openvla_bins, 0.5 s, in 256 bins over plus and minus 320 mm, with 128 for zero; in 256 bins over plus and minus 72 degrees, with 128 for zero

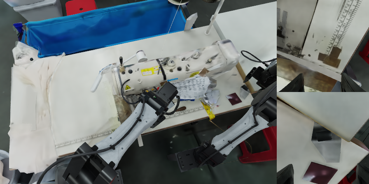R 554 -32 809, -3 35 94, 71 66 -22, 74. L 47 99 717, -2 24 97, 60 78 -18, 46. Camera 811, 0 -37 -93

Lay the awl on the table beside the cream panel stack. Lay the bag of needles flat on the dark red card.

128 128 128 128 128 128 193 176 114 139 128 135 154 119
